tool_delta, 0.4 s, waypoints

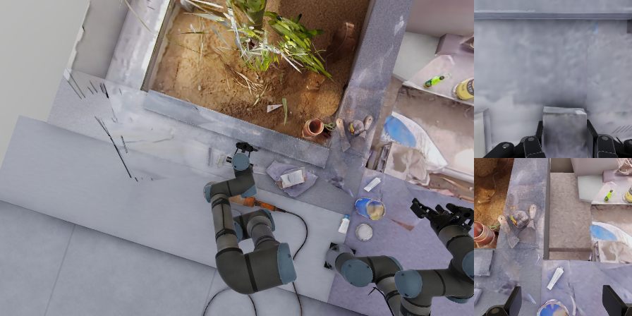R 710 997 -120, 14 87 48, 96 0 -28, 87. L 9 1401 42, -1 100 0, 96 1 -30, 46. Camera 1422, 0 100 5, 100 0 0

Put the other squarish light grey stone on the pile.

R500500500500500500501 L499500462500500500460
